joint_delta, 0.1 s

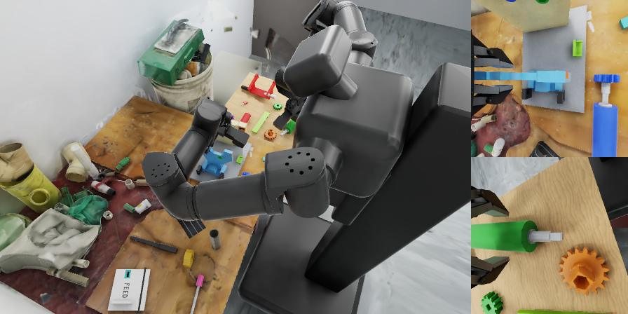R joints 94 -109 -36 -125 -51 60 -10, 156 -416 -11, -4 -26 -97, 95 -31 4, 67. L joints -76 25 -99 -106 -35 1 -81, 391 -9 146, 25 3 -97, -8 100 1, 29. Camera -1 540 1028, 25 -52 -82, -90 -44 0

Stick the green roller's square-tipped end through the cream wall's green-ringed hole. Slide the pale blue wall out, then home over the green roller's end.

R506495499508500495500499 L501500499502498499503498
